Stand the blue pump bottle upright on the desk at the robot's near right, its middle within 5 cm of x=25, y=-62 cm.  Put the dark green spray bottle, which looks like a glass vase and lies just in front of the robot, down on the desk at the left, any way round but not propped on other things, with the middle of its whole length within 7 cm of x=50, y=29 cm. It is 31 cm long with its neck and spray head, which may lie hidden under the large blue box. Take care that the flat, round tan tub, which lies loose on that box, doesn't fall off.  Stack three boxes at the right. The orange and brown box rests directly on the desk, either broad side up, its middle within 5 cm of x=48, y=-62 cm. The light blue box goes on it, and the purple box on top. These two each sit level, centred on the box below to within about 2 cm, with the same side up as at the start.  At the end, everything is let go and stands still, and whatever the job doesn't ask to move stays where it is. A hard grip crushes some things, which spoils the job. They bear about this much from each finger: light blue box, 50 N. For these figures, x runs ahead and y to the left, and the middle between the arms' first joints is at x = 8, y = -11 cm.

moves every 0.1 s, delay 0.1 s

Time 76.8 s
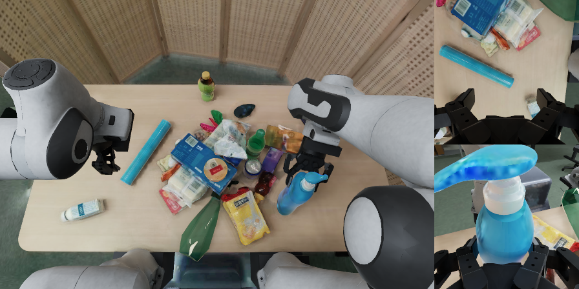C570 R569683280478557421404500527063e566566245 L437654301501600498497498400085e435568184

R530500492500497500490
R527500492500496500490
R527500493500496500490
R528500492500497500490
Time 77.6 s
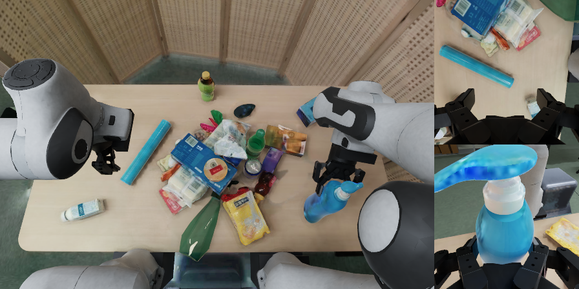C570 R591682274485557419402500519063e570565244 L437654301501600498497498400085e435568184

R529501493500497500490
R529501494500496500490
R528500494500496500490
R528500494500496500490
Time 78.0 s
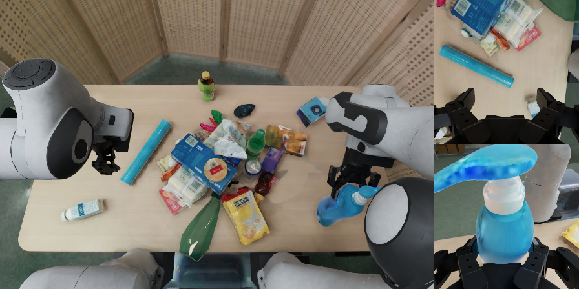C570 R602682271488557419401500515063e572566244 L437654301501600498497498400085e435568184

R529501493500496500490
R529501493500496500490
R528501493500497500490
R528503494500496500490
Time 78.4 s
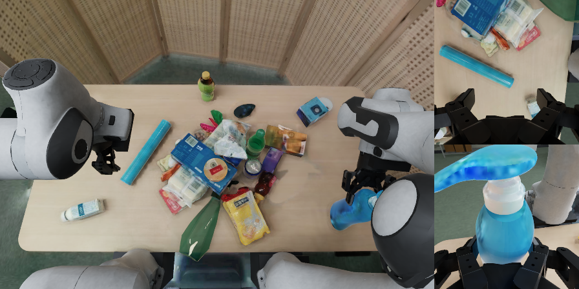C570 R613682268491557419401500511063e574566244 L437654301501600498497498400085e435568184

R528506494500496500490
R520515496
R513520498
R506518500
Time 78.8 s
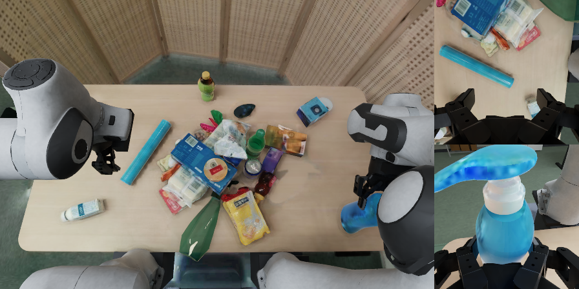C570 R622686265493558418400500509063e576567246 L437654301501600498497498400085e435568184

R503511501
R502503500500499500522
R502501500500499500522
R502501500500499500522
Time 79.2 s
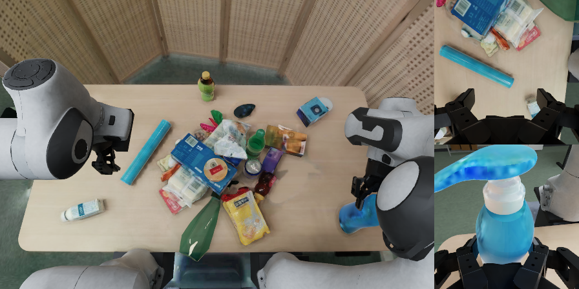C570 R623689265493557418400500508066e578569249 L437654301501600498497498400085e435568184

R502502501500499500515
R502498510500499500506
R502492519
R502485526
